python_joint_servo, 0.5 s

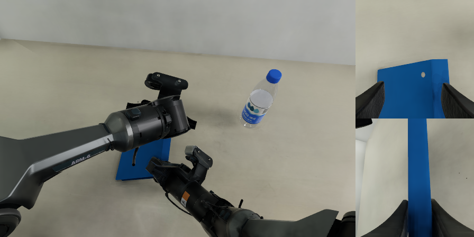R joints 53 109 -31 6 -47 68, 266 31 76, 59 66 -46, -2 -56 -83, 18. L joints -50 117 -88 37 60 -59, 380 38 121, 48 21 -85, -6 -96 -27, 57. Camera 87 -39 622, 50 5 -86, 10 -100 0
right.servo_j([0.917, 1.897, -0.543, 0.106, -0.826, 1.185])
right.gripper.move(0.018)
left.servo_j([-0.878, 2.049, -1.538, 0.643, 1.042, -1.031])
left.gripper.move(0.057)

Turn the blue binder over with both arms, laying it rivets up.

right.servo_j([0.929, 1.916, -0.423, 0.119, -0.967, 1.237])
right.gripper.move(0.035)
left.servo_j([-0.492, 1.757, -1.164, 0.015, 0.913, -0.368])
left.gripper.move(0.038)
